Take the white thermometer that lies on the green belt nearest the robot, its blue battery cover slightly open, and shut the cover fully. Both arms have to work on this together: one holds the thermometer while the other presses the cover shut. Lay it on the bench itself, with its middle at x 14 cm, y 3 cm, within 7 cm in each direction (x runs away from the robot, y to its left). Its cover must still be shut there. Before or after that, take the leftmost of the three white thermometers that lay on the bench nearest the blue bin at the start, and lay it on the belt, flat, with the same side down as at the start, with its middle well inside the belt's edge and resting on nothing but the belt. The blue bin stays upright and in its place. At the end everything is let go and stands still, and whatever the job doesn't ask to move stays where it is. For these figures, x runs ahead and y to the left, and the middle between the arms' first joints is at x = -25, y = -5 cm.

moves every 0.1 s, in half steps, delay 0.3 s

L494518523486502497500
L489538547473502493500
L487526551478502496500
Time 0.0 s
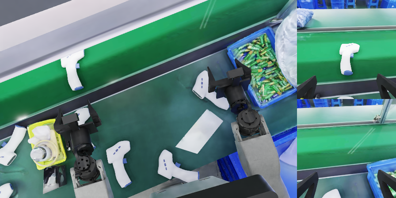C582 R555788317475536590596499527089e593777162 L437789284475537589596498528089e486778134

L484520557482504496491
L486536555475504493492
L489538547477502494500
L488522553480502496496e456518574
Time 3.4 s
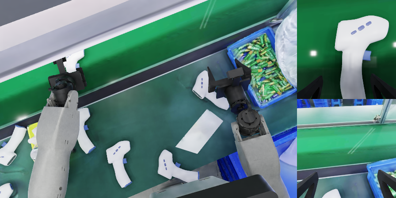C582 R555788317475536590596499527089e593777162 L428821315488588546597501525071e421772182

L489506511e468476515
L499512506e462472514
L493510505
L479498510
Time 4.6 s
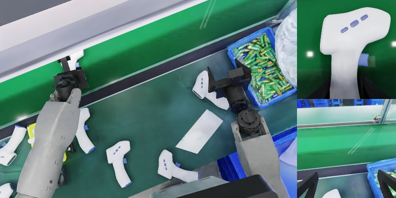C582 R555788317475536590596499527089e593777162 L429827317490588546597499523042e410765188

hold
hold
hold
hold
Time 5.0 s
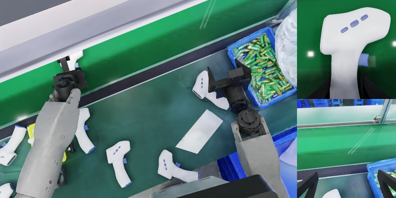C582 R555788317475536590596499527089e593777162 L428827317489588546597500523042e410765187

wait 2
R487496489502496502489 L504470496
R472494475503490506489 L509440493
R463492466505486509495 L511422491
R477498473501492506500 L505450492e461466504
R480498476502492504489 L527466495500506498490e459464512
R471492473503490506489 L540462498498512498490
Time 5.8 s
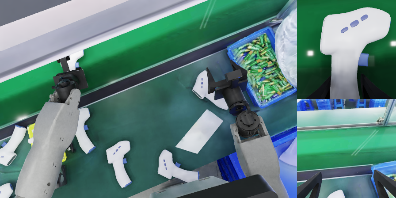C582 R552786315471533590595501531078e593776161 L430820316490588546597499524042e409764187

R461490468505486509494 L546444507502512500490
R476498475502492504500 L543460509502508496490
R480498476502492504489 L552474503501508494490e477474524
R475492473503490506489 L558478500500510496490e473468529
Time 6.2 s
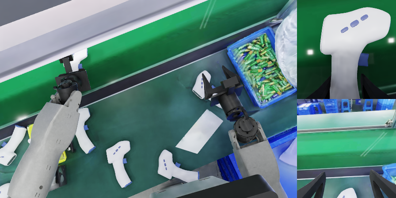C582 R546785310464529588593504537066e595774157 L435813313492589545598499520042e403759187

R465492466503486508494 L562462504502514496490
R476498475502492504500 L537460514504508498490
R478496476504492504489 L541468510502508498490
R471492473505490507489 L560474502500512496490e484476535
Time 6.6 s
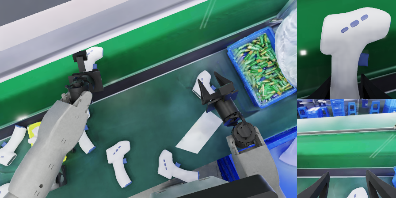C582 R541784305457526586590507543055e597772154 L448809312500590544599494512042e401757191

R465492466503488508494 L578470500501514492490e482470542
R478498476502492504500 L554466506503510494490e478466538
R478494478502492504489e521492494 L537458516504508498490
R473492473503488506489e523492494 L541462514504508500490
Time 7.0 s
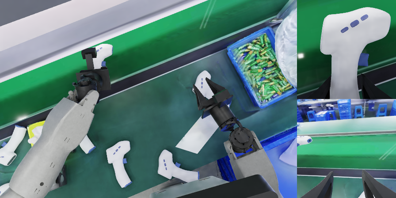C582 R536783300450522584587510549043e599771152 L458805312504589545599492506042e401755194

R465490466505486509494 L566468503500512496490e498484540
R480496476504492504500 L564478499501512492490e490474539
R476498475501492506489 L560468506503512494490
R473496473503490506489 L550458517504510498490
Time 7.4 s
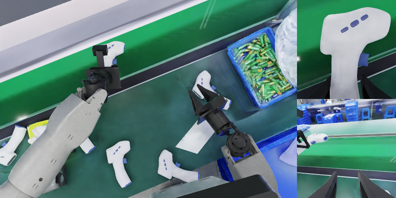C582 R530781295444518581583512555032e601769150 L466799313508589545600490501042e399751200

R465494466503486508494 L563460511502512496490e505482549
R476498475502490504500 L562474502501512492490e495474544
R480498476502492504489 L558468504503512494490
R473496471503490506489 L555462512504510496490
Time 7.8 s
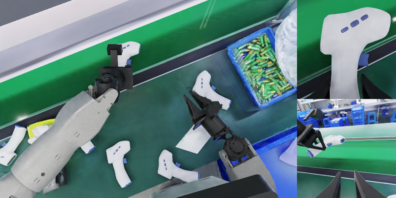C582 R525779291438512577578514560020e602768149 L477795312514589544599487494042e398749207

R464496464503488506495e524494502 L567462509502512496490e511480553
R478502476502492504500e526496505 L562474500501510494490e501470550
R479502492502492504492 L560468506503510494490
R476502501502492504492 L553462514504510496490
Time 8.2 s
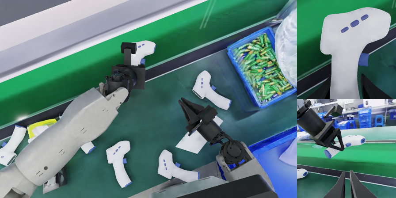C582 R519778286432508573573516566008e604767148 L488790312521588543598484487042e399746214

R472502503502492504500 L553466510504510496490e509474549
R473496505504494504500 L556476502500510496490e505466551
R483498504 L536478506502508498490
R487502511 L513478513
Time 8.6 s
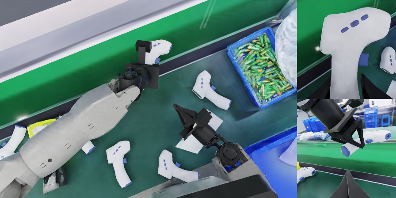C582 R515779283428506570569518570000e606767150 L499786312526587542596480480042e400742221

R488502517 L503488510e490468521
R488502523 L504498502e488460523
R488500519e496514524 L501490508
R488500515 L492486515
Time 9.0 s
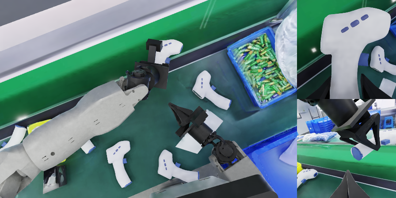C582 R512779284427504568568518571000e605769152 L505784311530587541595479476042e401739227

R491502513 L495490510
R494504516 Le490468517
R492504515 L500504496e488460521
R495502512 L499494506
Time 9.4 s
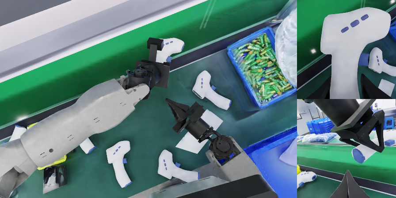C582 R510779287427503568567518572000e604772156 L506782312530586542595478476042e400734230

R497500506 L496484516
hold
L501510492
L500506496
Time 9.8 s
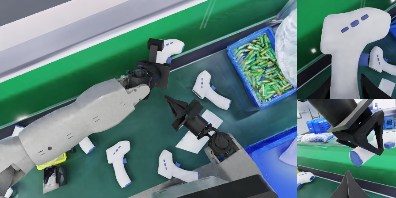C582 R509779289427504568567517572000e603773158 L506782312530586541595479475042e399730232

hold
hold
hold
hold
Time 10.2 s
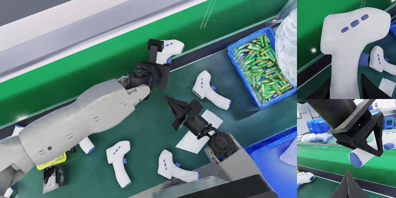C582 R509779289427504568567517572000e603773158 L506783312530586541595479475042e398730232

hold
R489500525
R483500545
R481496550
R489492543
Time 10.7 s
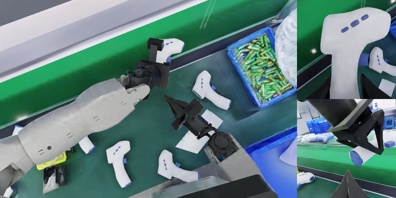C582 R509780290427504568567518572000e602774159 L506783312530586541595479475041e398729233

R496498534
R497502528
R501504524
R503502524 L505500494
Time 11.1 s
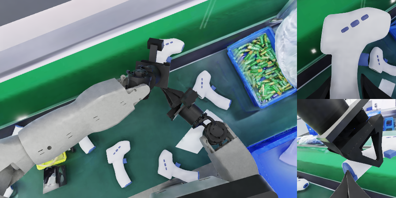C582 R505779298427503568567518572000e599778166 L506783312530586541595479476041e398729233

R505502525 L507500493
R507504527 L507502491
R511504529 L509502489
R513504530 L511502487
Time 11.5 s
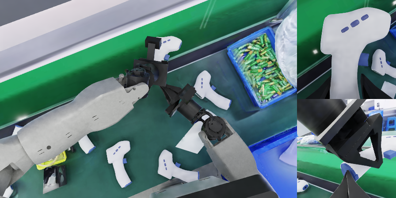C582 R504779301425503566565518573000e598779169 L504782314528586543595480477041e398729233

R515506526500506498500 L514502485496504496490
R516506522500506498500 L516504482494504495490
R518506520500508496500 L516504480494504495490
R518508520500508496500 L516504480494504497490
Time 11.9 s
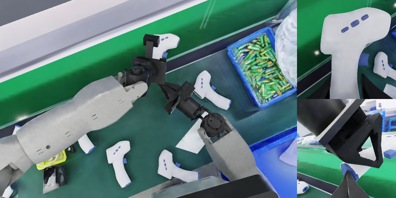C582 R503779302424502565564519574000e597780171 L503782316527585544596481478041e398729233

R518508520500508496500 L516504480494504497490
R518508520500508496500 L516504480494506497490
R518508520500508496500 L518504480494506497490
R518506520500508496500 L518504480494506497490
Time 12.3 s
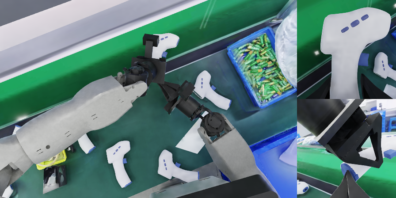C582 R502779302424502565564519575000e597780172 L503782316527585545596481478041e398729233

R527506491500508496500 L518504480494506497490
R534506461500508496500 L518504480494506497490
R535504453500508496500 L516504480496506498490
R543506456499506492514 L493526471500502504490e486486495
R548502465499504490514 L471544465503498508490e478490480
R555496472501506488512 L462550456503498510490
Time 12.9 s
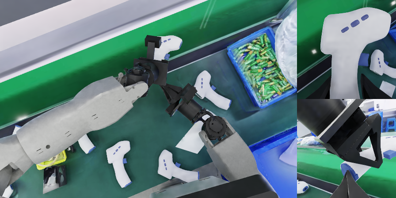C582 R504778301425502567566519573000e598779169 L505782314530586542595479477041e398729233

R538498480501504490500 L465522484505496507490
R541498494501506488523 L466532476503496506490
R552498507500508484523 L467544464503498508490
R565494513500510482514 L465552452503498508490
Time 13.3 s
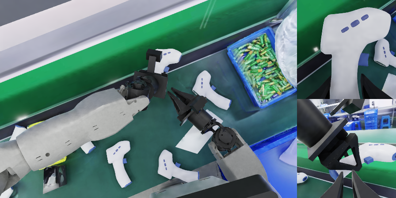C582 R514779294429507570570515569013e604774160 L503789305527587542595483475041e395728229

R544494507501506488500 L473538467e490524459
R538500502499506488523 L471534473501496506490e493526455
R548500507500508484523 L469540467503498508490
R563496511500510482513 L467552452501500508490
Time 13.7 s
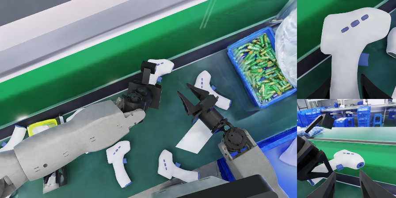C582 R522778296434513574575509565035e608772158 L499796299523587543596487475041e393729224

R544496507501506488500 L475538465
R514500497 L471538471501496506490e495526451
R501500494 L469540469505496509490e498532443
R501500494 L466550458503498508490e496530439
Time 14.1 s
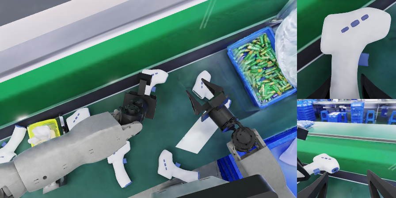C582 R533778298441519578580502560058e611770157 L493805291518588544596493475041e391734216

R500500496 L477550451497500506490
L479544470
L483534488
L486528499e505520470
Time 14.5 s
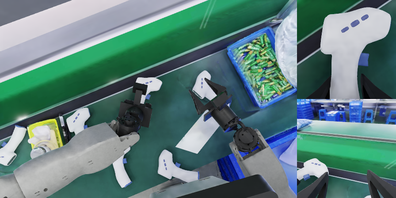C582 R534778298441520578580501560058e612770157 L488812285514588546597497476041e390738208

L486526495e507524469
L491530485
L492528483
L489518493
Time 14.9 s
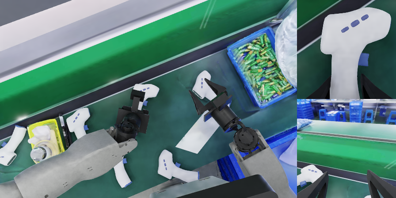C582 R534778298441520578580501560058e612769156 L486817283513587547597498475041e390740203

L488514497
L488514499e504512482
L490516499e506514481
L493516493
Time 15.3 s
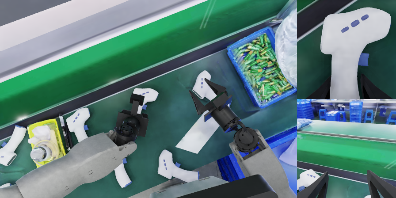C582 R534778298441520578580501560058e612769156 L486822280514588546597498475041e391742200

L494508495
L494502501
L494502501
L494502499
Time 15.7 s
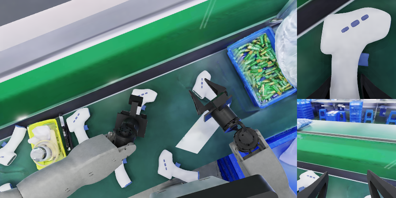C582 R534778298441520578580501560058e612769156 L485824280513588546597498476041e392744197

L494502499
L494502501
L496502500
hold
L498500500500498502525
L498502500500498502525
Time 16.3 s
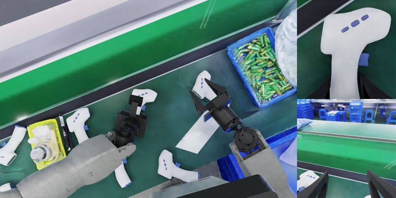C582 R534778298441520578580501560058e612769156 L485824280514588546597498476041e392744197

L500500500500500500523
L504500500500500500505
hold
hold
hold
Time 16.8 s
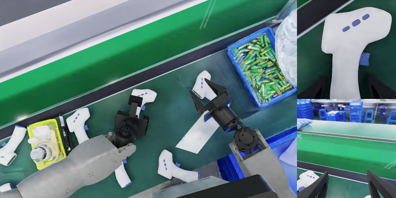C582 R534778298441520578580501560058e612769156 L484824280512588546597499476064e392744197

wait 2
L497458488502498498500
L495414475506496499500
L489400451508488499500
L479418431508482501500e473478431
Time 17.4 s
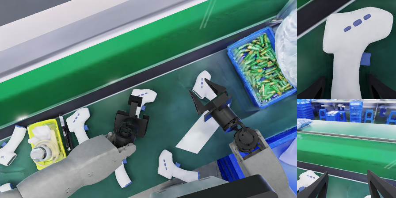C582 R534778298441520578580501560058e612769156 L484823279512588547597500477064e391743196

L482458418506480499500e487498408
L485490408504480498500
L480506403504478496500e544552313
L486502422504480500500e607602268
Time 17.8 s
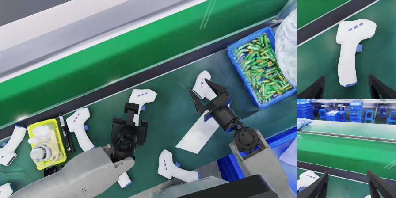C582 R534778298441520578580501560058e612769156 L482807273508585552599501484064e387739190

L482500402506474503500e628600232
L477500377506466503500e646588201
L467502354506460503500e656570174
L460502359506460505500e658562183
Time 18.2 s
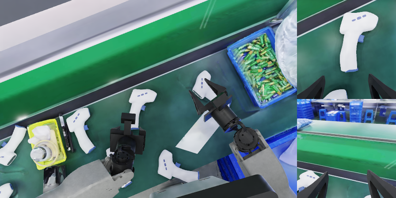C582 R534778298441520578580501560058e612769156 L481805266506583555599499490064e389743177

L448502340505454507500e662536163
L443504347505456507500e663530173
L441506355503458508500e663522185
L438506363501460508500e666516198
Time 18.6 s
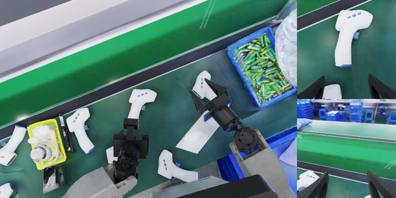C582 R534778298441520578580501560058e612769156 L484805262507582557600497492064e394749167

L435506373501462510500e667512210
L429506352501456510500e668486198
L428508358501460510500e667482212
L429510366499462512500e667478226
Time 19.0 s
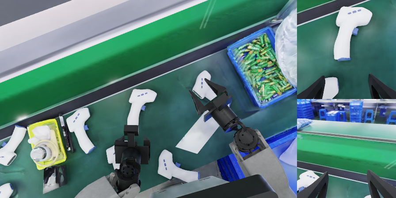C582 R534778298441520578580501560058e612769156 L484804258505581559600496497064e400753155

L430510376497466512500e667476244
L428510364499462512500e668456240
L431510372497464512500e664456258
L434510377497466512500e660450273
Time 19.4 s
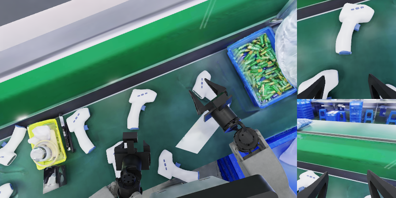C582 R534778298441520578580501560058e612769156 L484804254503579561600496501064e406756145

L435510371497466512500e654436279
L437510369497466510500e644426290
L441510371497466510500e635420305
L447508376497468510500e623416324
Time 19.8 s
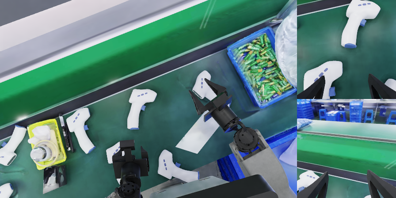C582 R534778298441520578580501560058e612769156 L482804248498578562600496508064e417756129

L452506384497472508500e611418343
L460504397497474506500e596422365
L467504412499478506500e582430388
L476502425500482504500e568438409
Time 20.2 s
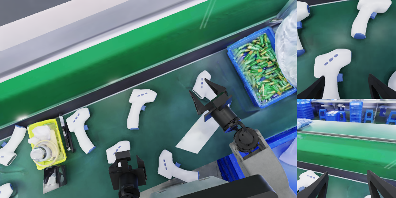C582 R534778298441520578580501560058e612769156 L478804240491578562599498516064e427752115

L484502438500486502500e551448431
L495500455500490500500e535462453
L502502478
hold
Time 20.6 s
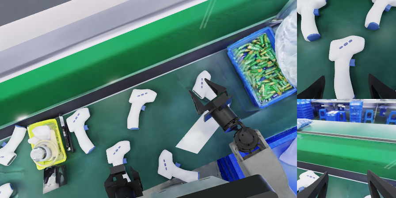C582 R534778298441520578580501560058e612769156 L473805230483577561597501526064e436744101

L500496504
L500496504
L500496504
L500498504
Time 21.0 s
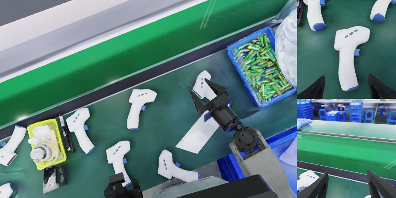C582 R534778298441520578580501560058e612769156 L473805225482578560596501528064e440740096

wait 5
L497524506492498497500
L497550514483498494500
L497540512486498497500
L494534516494500499500e535528508
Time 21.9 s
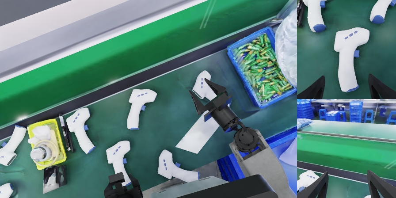C582 R534778298441520578580501560058e612769156 L473805226482578560596500529064e440741096

L495536512496500500500e536522506
L495544508492498499500
L500528504
L499520506
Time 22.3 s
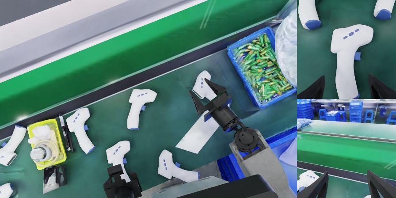C582 R534778298441520578580501560058e612769156 L472812229484582555596500529064e445747099

L500520504
L500522504e514508501
L500520504e518506500
L502518502
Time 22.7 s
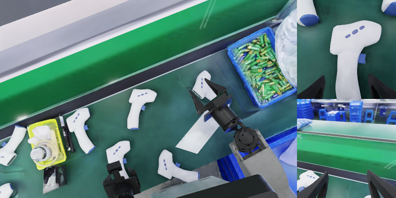C582 R534778298441520578580501560058e612769156 L471818230483584552595500530064e448750101

L498518502
L498516504
L498512504
L500508500500502500460
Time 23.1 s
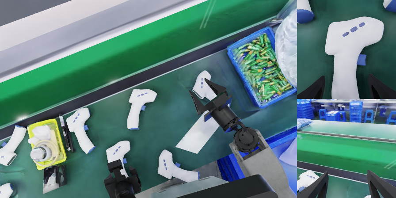C582 R534778298441520578580501560058e612769156 L472821231484584552595500531064e451752101

L500504498500502500460
L500504498500500500460e506498497
L500504496500500500460e508500497
L498504496498500502460
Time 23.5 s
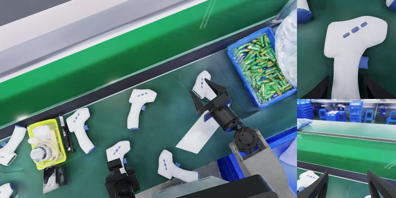C582 R534778298441520578580501560058e612769156 L471823232484584552595499530046e451752102

L498502498498500502460
hold
hold
hold
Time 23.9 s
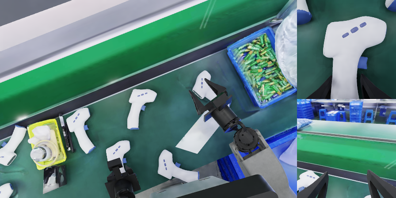C582 R534778298441520578580501560058e612769156 L471823232484584552595499530041e451752102

hold
L500454502
L497408506
L494406536
L494436560506502497490
L487462567
L480472576e518556556
